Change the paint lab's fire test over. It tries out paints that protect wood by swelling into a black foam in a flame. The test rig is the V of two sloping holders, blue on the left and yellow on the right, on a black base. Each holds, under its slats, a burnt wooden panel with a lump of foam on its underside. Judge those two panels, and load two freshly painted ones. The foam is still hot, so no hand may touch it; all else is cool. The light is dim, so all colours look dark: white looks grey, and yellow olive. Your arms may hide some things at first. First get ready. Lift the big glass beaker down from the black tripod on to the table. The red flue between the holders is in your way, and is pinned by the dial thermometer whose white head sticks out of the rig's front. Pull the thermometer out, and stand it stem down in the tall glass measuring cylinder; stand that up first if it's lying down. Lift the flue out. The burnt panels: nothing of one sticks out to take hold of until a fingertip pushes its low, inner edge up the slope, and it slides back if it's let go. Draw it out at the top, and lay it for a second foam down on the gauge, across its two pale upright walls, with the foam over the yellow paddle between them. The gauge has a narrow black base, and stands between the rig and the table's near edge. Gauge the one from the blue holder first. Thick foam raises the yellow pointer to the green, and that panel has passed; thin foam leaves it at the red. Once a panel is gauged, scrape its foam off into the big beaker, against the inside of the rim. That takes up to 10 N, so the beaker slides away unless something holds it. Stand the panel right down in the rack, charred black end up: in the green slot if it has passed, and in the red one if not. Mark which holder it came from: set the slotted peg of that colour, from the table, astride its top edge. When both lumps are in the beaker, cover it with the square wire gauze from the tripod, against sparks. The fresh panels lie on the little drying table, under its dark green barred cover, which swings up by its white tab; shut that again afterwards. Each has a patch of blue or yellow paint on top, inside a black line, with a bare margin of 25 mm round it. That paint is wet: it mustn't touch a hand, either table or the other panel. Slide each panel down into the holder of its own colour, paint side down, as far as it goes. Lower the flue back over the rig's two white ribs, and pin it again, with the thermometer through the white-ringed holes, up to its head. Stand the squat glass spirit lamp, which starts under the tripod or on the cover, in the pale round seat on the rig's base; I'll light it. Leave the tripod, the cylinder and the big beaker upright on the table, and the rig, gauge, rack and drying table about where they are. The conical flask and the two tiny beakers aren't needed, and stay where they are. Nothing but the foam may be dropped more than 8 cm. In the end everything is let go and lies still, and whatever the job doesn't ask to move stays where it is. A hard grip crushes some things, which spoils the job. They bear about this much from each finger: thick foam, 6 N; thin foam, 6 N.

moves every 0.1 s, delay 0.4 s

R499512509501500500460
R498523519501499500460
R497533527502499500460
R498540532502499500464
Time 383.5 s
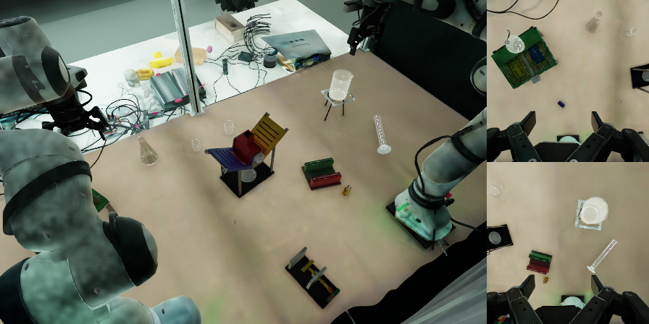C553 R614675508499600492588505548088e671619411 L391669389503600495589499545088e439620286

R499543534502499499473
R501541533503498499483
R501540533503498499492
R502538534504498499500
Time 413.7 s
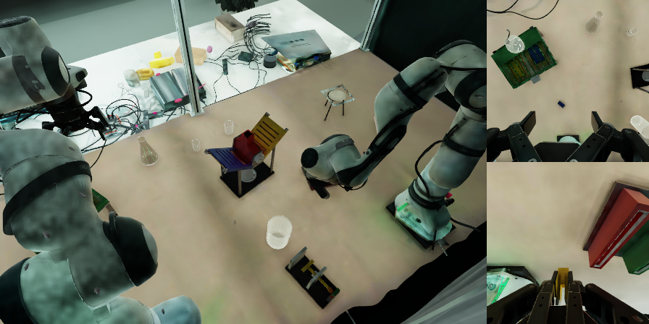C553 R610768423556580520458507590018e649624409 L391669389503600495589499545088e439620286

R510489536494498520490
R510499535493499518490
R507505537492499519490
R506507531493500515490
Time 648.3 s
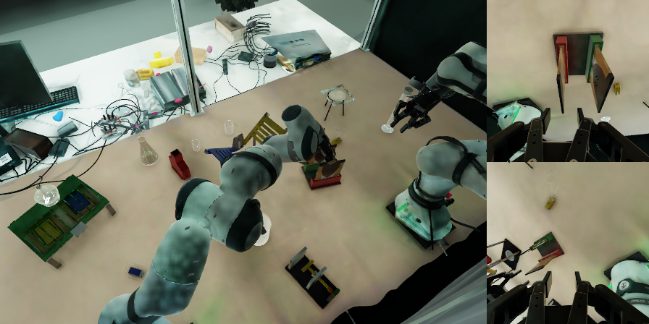C553 R649719451459591490588536469040e685647340 L589740436558580515478498598049e485660331

L465487478500504501500
L461483479501504500500
L469485484501503500500
L467483484501503500500
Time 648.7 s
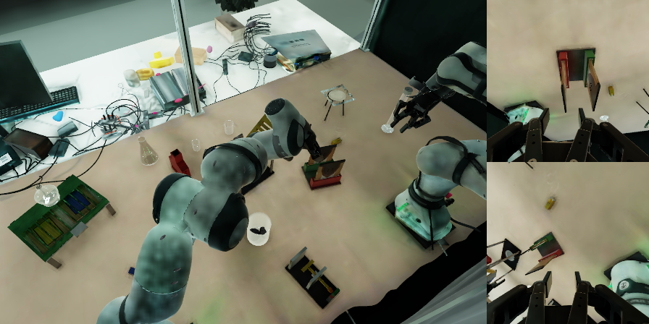C553 R649719451459591490588536469040e685647340 L575733432558581514481497598050e476647326

L465483482501504501500
L461482481500504500500
L470485484500504500500
L469485483500504500500
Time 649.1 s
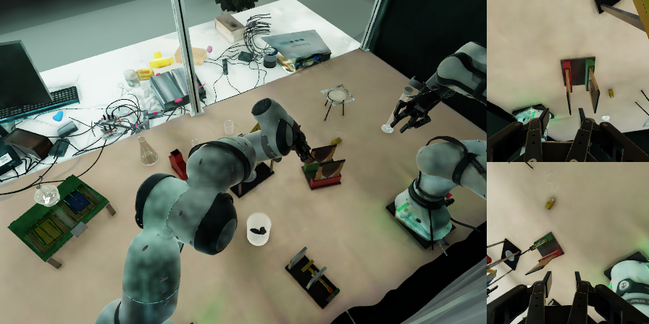C553 R649719451459591490588536469040e685647340 L564729427558581513484495599050e470640321

L468486481500504500500
L464485479500504500500
L460485476500504500500
L458485474500504500500
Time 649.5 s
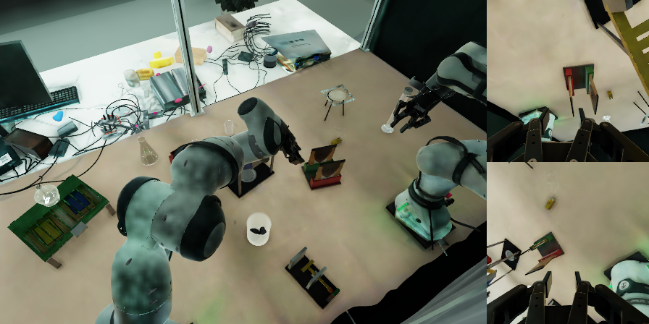C553 R649719451459591490588536469040e685647340 L554726424558581512487494599050e465634315

L458486473500505501500
L459488472500505501500
L459490471500504501500
L460491471500504500500
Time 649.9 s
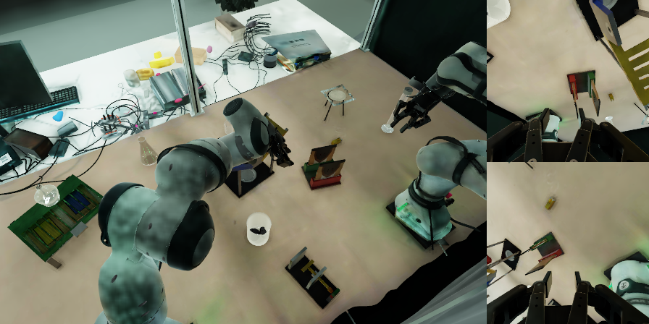C553 R649719451459591490588536469040e685647340 L543723418558581511491493599050e460629309

L472492479500503500500
L472492479500503500500
L471492479500503500500
L466493476499504500500
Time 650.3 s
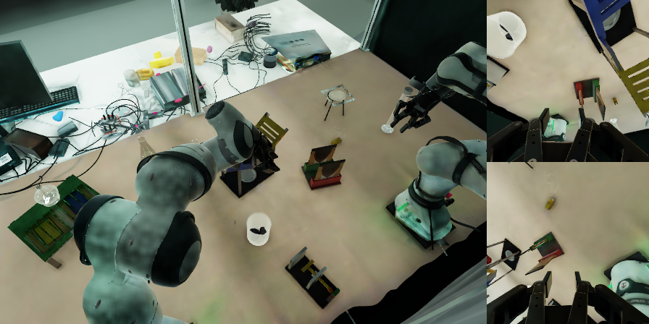C553 R649719451459591490588536469040e685647340 L530722411557582509495492600050e455624300

L473492482499503500500
L472491481500503500500
L471491480500503500500
L467492476500504500500
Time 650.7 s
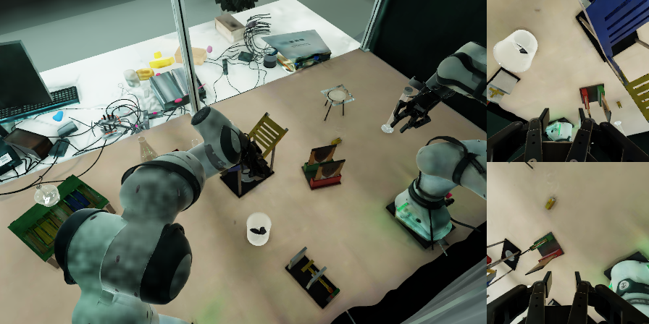C553 R649719451459591490588536469040e685647340 L520722403556583508498492600050e452621292

L474491483500503500500
L472491482500503500500
L470491480500504500500
L465492477500504501500
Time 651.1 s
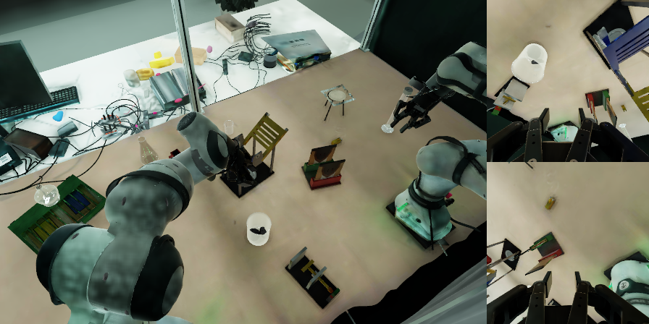C553 R649719451459591490588536469040e685647340 L510722397555583506500493600050e449620286

L472491484500504501500
L470491483500504502500
L468491481500504502500
L462492478500504502500
